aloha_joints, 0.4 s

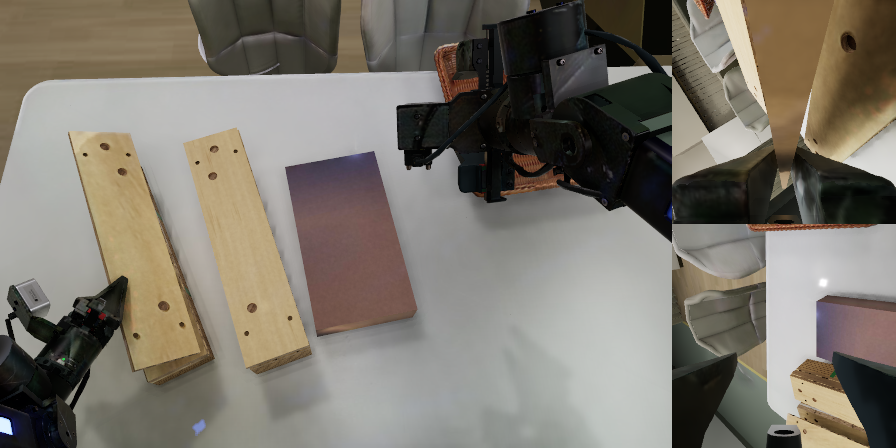R joints 5 100 77 -26 2 -79, 470 -199 333, 64 5 -77, -77 10 -63, 75. L joints 14 138 39 71 42 -42, 421 263 142, 82 -43 -38, -8 57 -82, 8. Camera 173 13 800, 38 -8 -92, -21 -98 0
[0.251, 2.401, 0.676, 1.233, 0.724, -0.741, 0.10, 0.093, 1.748, 1.345, -0.457, 0.036, -1.379, 0.89]

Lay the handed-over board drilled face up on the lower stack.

[0.285, 2.528, 0.711, 1.353, 0.753, -0.854, 0.00, 0.093, 1.748, 1.345, -0.457, 0.036, -1.379, 0.91]
